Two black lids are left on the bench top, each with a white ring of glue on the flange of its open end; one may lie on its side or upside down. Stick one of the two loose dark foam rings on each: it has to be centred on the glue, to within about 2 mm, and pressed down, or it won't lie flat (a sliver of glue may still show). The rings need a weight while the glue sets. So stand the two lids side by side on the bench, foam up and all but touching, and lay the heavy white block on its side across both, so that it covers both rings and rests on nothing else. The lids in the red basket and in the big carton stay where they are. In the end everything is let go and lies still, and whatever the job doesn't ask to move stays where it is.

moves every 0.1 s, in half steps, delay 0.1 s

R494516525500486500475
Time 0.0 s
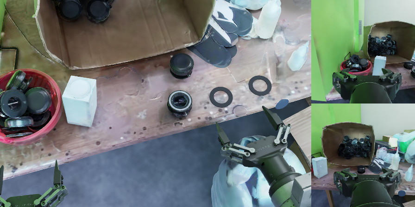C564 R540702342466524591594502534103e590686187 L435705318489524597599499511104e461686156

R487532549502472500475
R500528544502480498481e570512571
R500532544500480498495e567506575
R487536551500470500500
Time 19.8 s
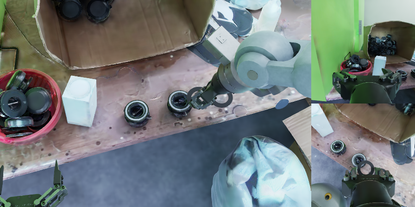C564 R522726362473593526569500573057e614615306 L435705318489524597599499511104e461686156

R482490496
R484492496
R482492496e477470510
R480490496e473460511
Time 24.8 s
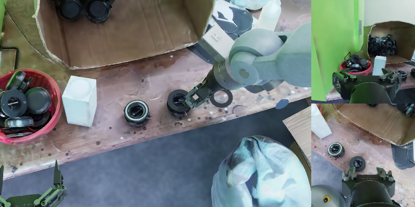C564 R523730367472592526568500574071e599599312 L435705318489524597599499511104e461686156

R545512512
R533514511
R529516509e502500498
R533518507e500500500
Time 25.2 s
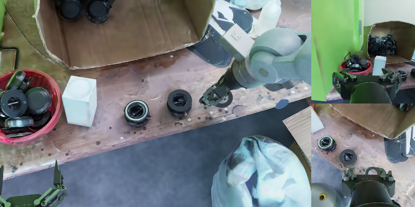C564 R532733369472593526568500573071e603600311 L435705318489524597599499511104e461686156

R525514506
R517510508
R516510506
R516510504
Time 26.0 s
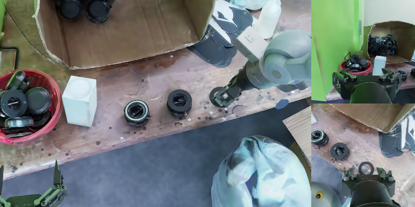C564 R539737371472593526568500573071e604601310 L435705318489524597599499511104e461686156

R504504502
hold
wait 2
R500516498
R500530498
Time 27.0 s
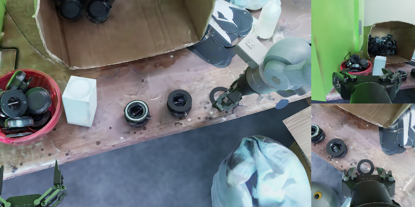C564 R540742371472593526568500573069e603604311 L435705318489524597599499511104e461686156

R498502498500500500483
R503500494500500500492
R503500494500500500492
R502500496498500500492
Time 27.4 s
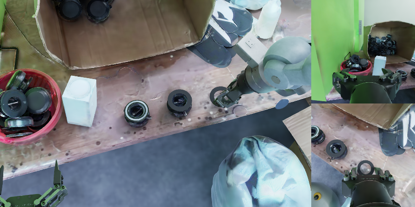C564 R539742371472592526568500573057e603603311 L435705318489524597599499511104e461686156

R498460498
R494418497
R459414490502494500490
R430438477502486500490e490470497
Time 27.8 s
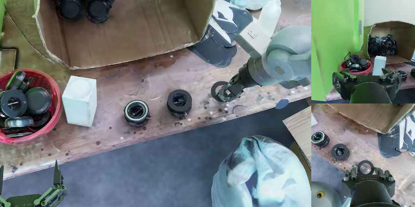C564 R538732371472593526568500573057e605599309 L435705318489524597599499511104e461686156

R419462468498482500490
R426472475500484500490
R436480476500488500490
R436486476500488500490
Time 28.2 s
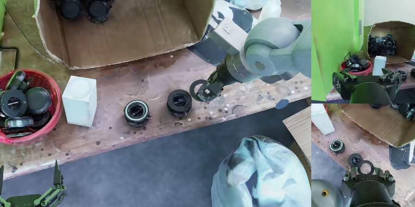C564 R524725366469592523560500580057e600594310 L435705318489524597599499511104e461686156

R432490477500486498490
R436492478498488498490e450486517
R436496476498486500490e448486515
R438498480500486500490
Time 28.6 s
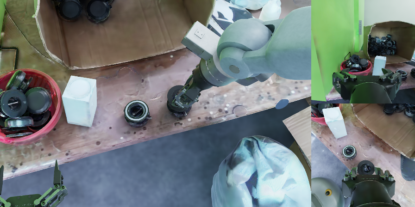C564 R510723361468593519553500585057e592593313 L435705318489524597599499511104e461686156

R443500482502488500490
R463500488500492500490
R469500493500494500490
R469500493500494500490e463490507
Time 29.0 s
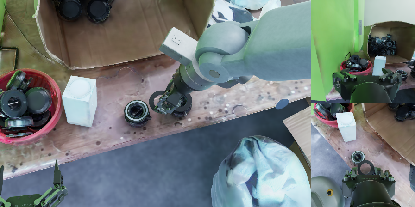C564 R500723358466593517546500589057e585592315 L435705318489524597599499511104e461686156

R469502489500494500490e461488504
R478500494500494498490
R484500496
R486500497500496500490
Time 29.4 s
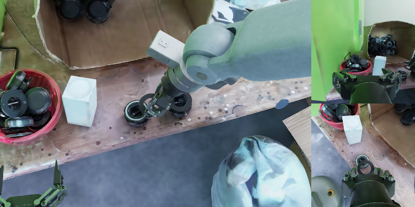C564 R495723356466593516542500591057e579590316 L435705318489524597599499511104e461686156

R486500497
R484502494e476492502
R482500494500498500490e474490501
R488500499
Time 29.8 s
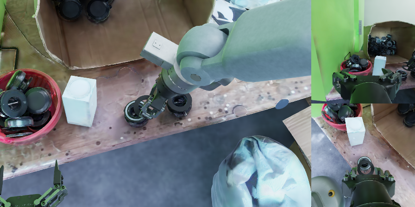C564 R492723355465593515541501591057e576590317 L435705318489524597599499511104e461686156

R496500502
hold
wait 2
R487512505
R477522510
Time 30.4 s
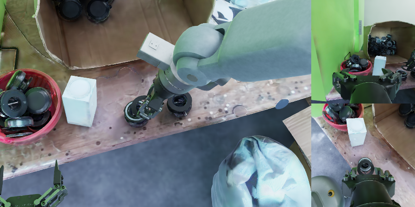C564 R491724355466593515540500592057e574590317 L435705318489524597599499511104e461686156

R473524511
R479518512
R487516507
R494514501
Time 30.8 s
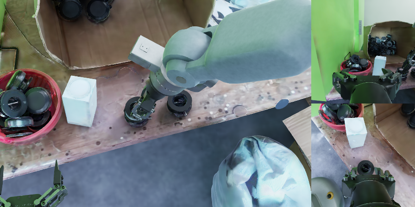C564 R487728357466593515540500592057e570594319 L435705318489524597599499511104e461686156

R498510500
R500510502
R500512504
R500514502
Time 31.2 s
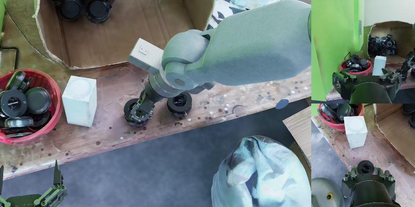C564 R486730357465593515540501592057e569596319 L435705318489524597599499511104e461686156

R502512502
R502508500e508512503
Re508508501
R502500500
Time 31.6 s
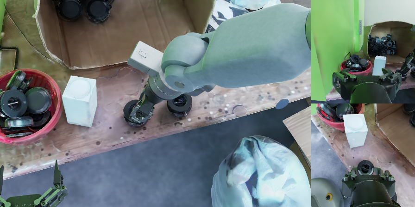C564 R486732357465593515540500592057e569597320 L435705318489524597599499511104e461686156

R502498500
hold
hold
hold
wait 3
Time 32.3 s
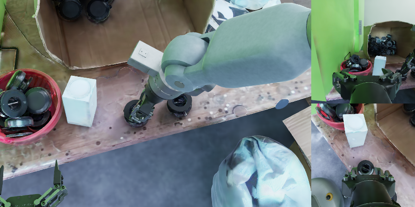C564 R486732357465593515540500592057e569598320 L435705318489524597599499511104e461686156

R500498500500498500522
R500498500500498500522
R500500500500500500517
R502500500500500500505
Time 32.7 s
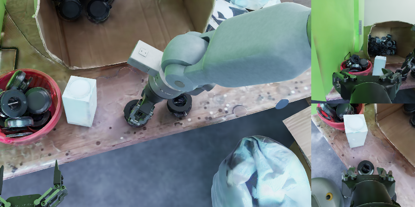C564 R486732357465593515540500592075e569597320 L435705318489524597599499511104e461686156

hold
hold
hold
R500518498
R500532498
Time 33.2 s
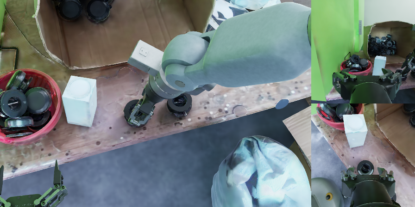C564 R486732357465593515540500592077e569598320 L435705318489524597599499511104e461686156

R500538498
R500526502
R500518504e506524505
R500516504e508522503
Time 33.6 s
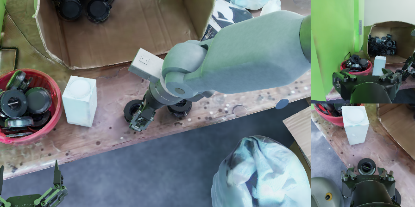C564 R486738356465593514539500592077e568602321 L435705318489524597599499511104e461686156

R500510502500502500468
R500502504502500500468
R498498504502500500476
R498500502500500500486
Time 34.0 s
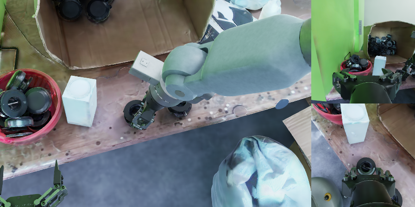C564 R487740357466593515539500592060e569604321 L435705318489524597599499511104e461686156

R498500502500500500486
R498498502500500500486
R500486502
R500472500
R498476500
R498492498
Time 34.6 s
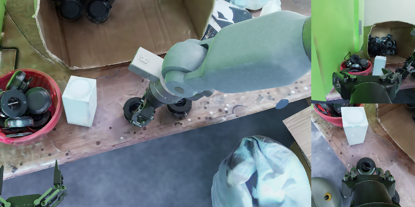C564 R486736357466593515539500592060e570602321 L435705318489524597599499511104e461686156

hold
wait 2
R537468512
R572436523
R594424541
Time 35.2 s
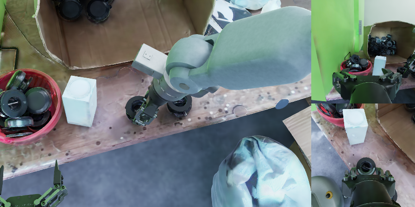C564 R491732358465593514539501592060e574599319 L435705318489524597599499511104e461686156

R593434533
R587462531
R578484530
R570496525
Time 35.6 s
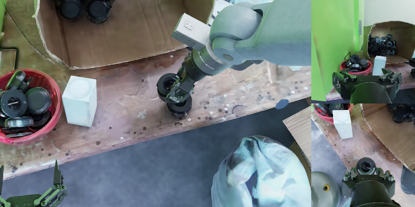C564 R508721364466593514539500592060e587590314 L435705318489524597599499511104e461686156

R548496523
R544512522
R550526521
R568538525
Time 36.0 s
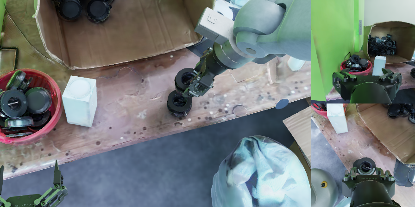C564 R519723368465593514539500592060e592590313 L435705318489524597599499511104e461686156

R546526519
R527540513
R513560507e507548511
R516574502e507560513
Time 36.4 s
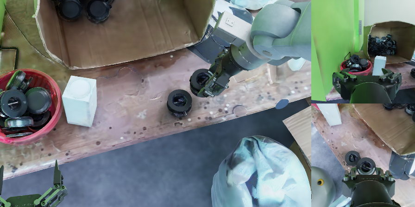C564 R527730371466593515539500592060e594595313 L435705318489524597599499511104e461686156

R510542503
R498514504
R488502503
R488506499
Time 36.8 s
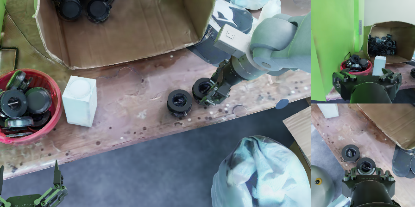C564 R528738371466593514540500592060e595601315 L435705318489524597599499511104e461686156

R492506499
R494504501
R496502504
R498500504502500502517
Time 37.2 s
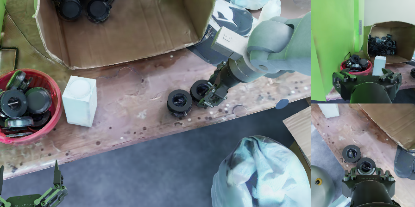C564 R527739370466593514539500592060e594602315 L435705318489524597599499511104e461686156

R498500504502500502517
R500500504502500500514
hold
hold
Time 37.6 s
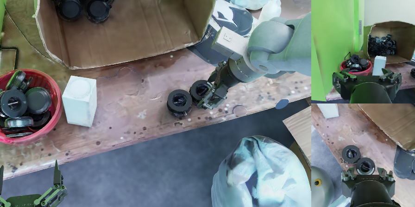C564 R527739371466593515540500592076e594602315 L435705318489524597599499511104e461686156

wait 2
R500456500
R500410500
R502430504
R502478498e513492491
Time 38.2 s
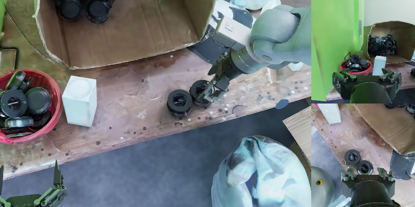C564 R526729371465592516539499592076e596597313 L435705318489524597599499511104e461686156

R505506490
R502502496
hold
R504502498
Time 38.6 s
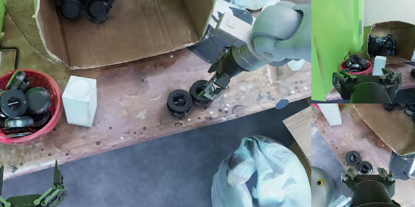C564 R527728371465593515539499592076e598596312 L435705318489524597599499511104e461686156

hold
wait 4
R471498493503498514519
R439496486505496529519
R426496481507494535514
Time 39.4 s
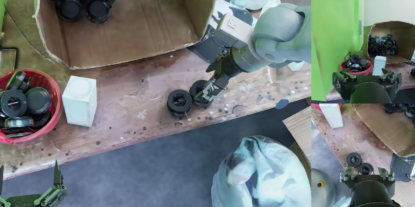C564 R523728370459590516538501592086e599598312 L435705318489524597599499511104e461686156

R426496481507494535500
R429494481509496535500e531554495
R431496481509496535500e527560495
R429496481507494537500
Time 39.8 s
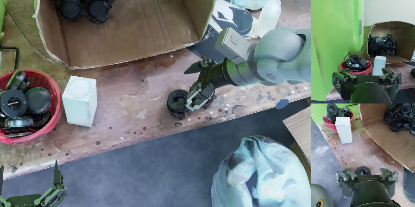C564 R508727367438576519534505594094e604606311 L435705318489524597599499511104e461686156

R429496483507494535500
R431496485507496533500
R427496483507496531500
R449496491506496521500e494548501
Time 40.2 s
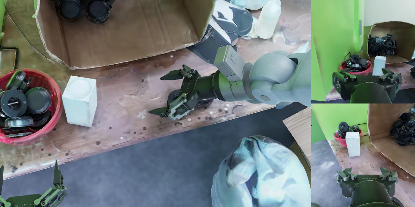C564 R494725363420557519529508595094e605617312 L435705318489524597599499511104e461686156

R451496491506496523500e494554501
R436490492507498531500
R455500488504498520500
R461498490504496518500
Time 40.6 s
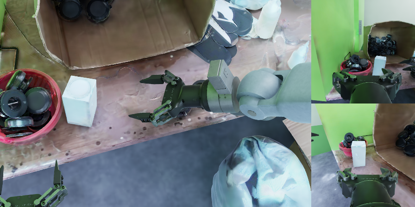C564 R483725360411542519525509596094e602628313 L435705318489524597599499511104e461686156

R456492498506496523500
R455500490504496520500
R464500499503500514500e491552491
R470498503503500510500e497546490
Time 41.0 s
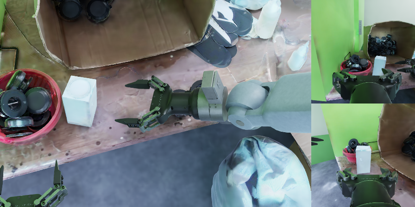C564 R475724358406529518521509597094e598636313 L435705318489524597599499511104e461686156

R476498502501500508500
R480498502501500506500
R480496502
R482498500502500504500e497526492
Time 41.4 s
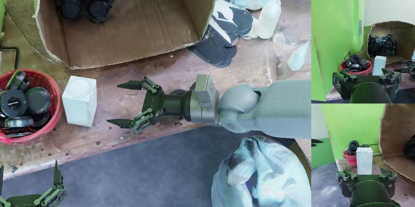C564 R470725358405524518520509597094e596643312 L435705318489524597599499511104e461686156

R484496502503500506500e501530490
R486500503
R488498503
R490494501
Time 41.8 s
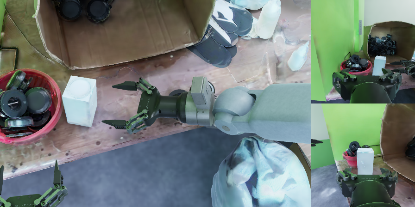C564 R467725358404522518520509598094e596646311 L435705318489524597599499511104e461686156

R498496502e503512494
R498496504e503512494
R500498504
hold
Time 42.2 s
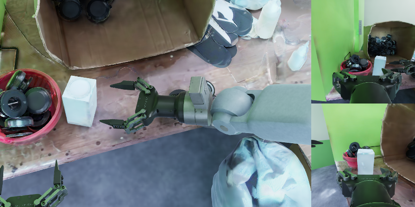C564 R467724358404521518520509598094e596647310 L435705318489524597599499511104e461686156

hold
hold
R471506505500500502500
R443516509
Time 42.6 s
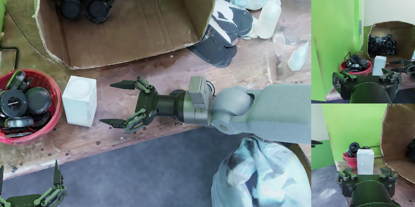C564 R466724359404521518520508598094e595648310 L435705318489524597599499511104e461686156

R447514503
R461510510e472530495
R462512516e473534493
R465508507
